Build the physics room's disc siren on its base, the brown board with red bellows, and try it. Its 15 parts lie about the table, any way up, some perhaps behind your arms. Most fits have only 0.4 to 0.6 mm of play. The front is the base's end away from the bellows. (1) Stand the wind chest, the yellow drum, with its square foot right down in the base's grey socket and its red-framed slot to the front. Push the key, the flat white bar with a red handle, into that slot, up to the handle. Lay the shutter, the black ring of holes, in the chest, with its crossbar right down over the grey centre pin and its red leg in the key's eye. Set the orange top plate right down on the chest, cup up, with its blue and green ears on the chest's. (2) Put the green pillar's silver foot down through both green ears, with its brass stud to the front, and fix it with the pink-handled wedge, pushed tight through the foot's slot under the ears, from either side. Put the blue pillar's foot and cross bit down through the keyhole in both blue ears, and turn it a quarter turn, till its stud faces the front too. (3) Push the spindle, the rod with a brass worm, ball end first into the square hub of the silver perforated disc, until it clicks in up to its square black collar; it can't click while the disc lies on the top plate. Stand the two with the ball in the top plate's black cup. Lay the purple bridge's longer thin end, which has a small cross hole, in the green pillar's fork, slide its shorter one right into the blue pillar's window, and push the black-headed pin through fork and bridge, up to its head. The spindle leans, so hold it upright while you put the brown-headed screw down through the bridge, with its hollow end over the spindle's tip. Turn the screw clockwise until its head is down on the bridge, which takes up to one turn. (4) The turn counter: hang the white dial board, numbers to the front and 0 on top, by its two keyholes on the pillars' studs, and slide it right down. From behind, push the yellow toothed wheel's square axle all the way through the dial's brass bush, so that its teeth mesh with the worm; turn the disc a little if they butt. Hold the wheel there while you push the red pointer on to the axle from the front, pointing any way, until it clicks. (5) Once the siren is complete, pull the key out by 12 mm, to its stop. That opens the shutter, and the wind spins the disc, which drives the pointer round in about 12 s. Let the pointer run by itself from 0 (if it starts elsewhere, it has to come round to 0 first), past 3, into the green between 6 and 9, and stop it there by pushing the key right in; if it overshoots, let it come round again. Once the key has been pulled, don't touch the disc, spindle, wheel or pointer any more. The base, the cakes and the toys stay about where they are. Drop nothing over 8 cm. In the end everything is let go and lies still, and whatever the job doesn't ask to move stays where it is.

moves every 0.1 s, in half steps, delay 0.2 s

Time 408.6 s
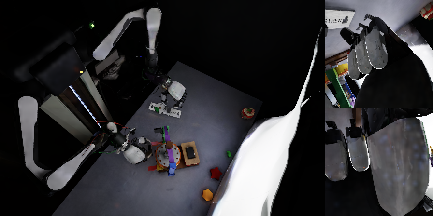C561 R487726321567552553469455584000 L514723381479586454596510474034

R515484506502498492500
R515484506502498492500
R515484506502498492500
R515484506502498492500
R515484506500498492500
R515484506500498492500
R517482508501498494500
R516480512501498494500
R517480508502498492500
R518480504502498492500
R518480502502498492500
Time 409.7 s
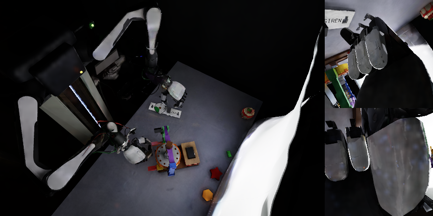C561 R487726321567553553469455584000 L514723381479586454596510474034

R518480500500498492500
R518480504500500492500
R517480506500500492500
R517480506500500492500
R517480506502498490500
